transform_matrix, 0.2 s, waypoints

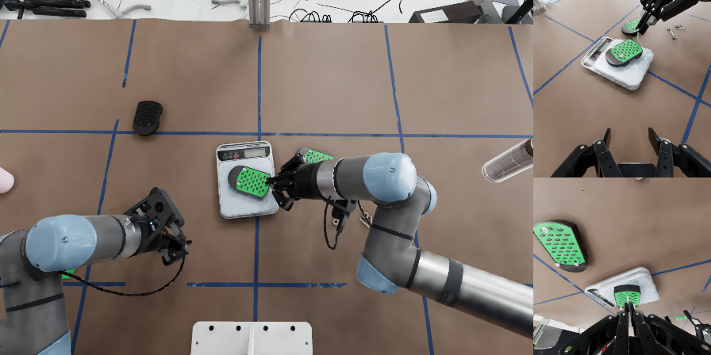R 425 -40 93, 23 61 -76, -94 35 0, 6. L 320 173 56, 22 -30 -93, -81 -58 0, 71. Camera 192 -21 786, 33 -1 -94, 0 -100 1
right matrix: -0.271 -0.936 0.226 0.425 -0.710 0.353 0.609 -0.040 -0.650 0.004 -0.760 0.093; gripper: 0.006
left matrix: 0.541 -0.812 0.218 0.320 -0.753 -0.584 -0.303 0.173 0.374 0.000 -0.928 0.056; gripper: 0.071

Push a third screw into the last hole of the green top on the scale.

right matrix: -0.267 -0.937 0.225 0.426 -0.708 0.349 0.614 -0.039 -0.654 0.004 -0.756 0.092; gripper: 0.000
left matrix: 0.541 -0.812 0.219 0.319 -0.753 -0.584 -0.304 0.172 0.375 -0.001 -0.927 0.056
